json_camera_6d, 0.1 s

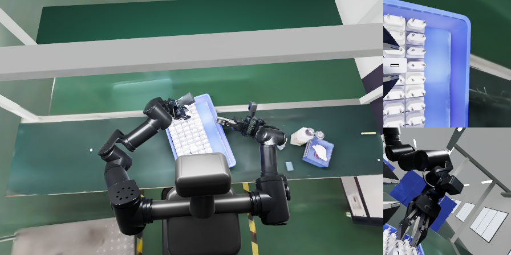R 139 -36 1085, -97 -20 -11, -3 -35 94, 24. L -27 -75 1194, 49 11 87, 32 90 -29, 33. Camera 1250, -1 -31 -95
{"right": {"position": [0.139, -0.036, 1.085], "rotation": [0.223, -0.917, -0.330, -0.032, -0.345, 0.938], "gripper": 0.024}, "left": {"position": [-0.027, -0.075, 1.194], "rotation": [0.812, -0.423, -0.402, 0.324, 0.900, -0.292], "gripper": 0.033}}

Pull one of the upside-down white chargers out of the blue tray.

{"right": {"position": [0.138, -0.036, 1.085], "rotation": [0.223, -0.918, -0.329, -0.035, -0.345, 0.938], "gripper": 0.023}, "left": {"position": [-0.025, -0.071, 1.198], "rotation": [0.812, -0.424, -0.401, 0.325, 0.899, -0.293], "gripper": 0.033}}
